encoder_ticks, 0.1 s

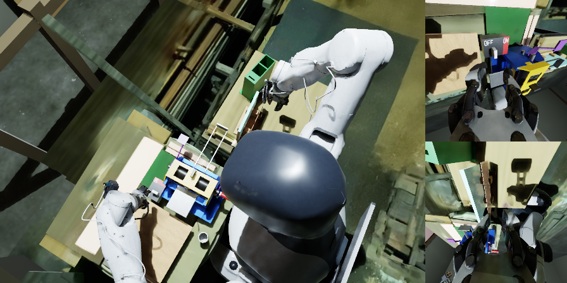R joints -90 60 44 -132 121 20 5, 185 -460 225, 3 -5 -100, -100 -7 -2, 25. L joints 23 -52 -28 -88 0 42 -76, 447 130 209, 1 -34 -94, 3 -94 34, 31. Camera 150 125 1337, 15 -27 -95, -87 -50 0
1024,2733,2549,550,3429,2279,2109,25,2312,1459,1730,1049,2043,2521,1179,31

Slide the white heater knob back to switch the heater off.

done
